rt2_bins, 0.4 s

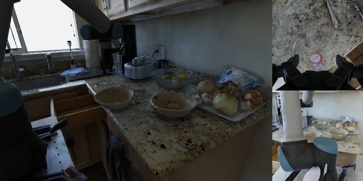R 489 399 118, 0 0 -100, -76 -65 0, 85. Camera 108 -482 350, 52 77 -36, 82 -57 -4

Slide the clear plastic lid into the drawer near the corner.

0 152 101 107 128 128 130 0
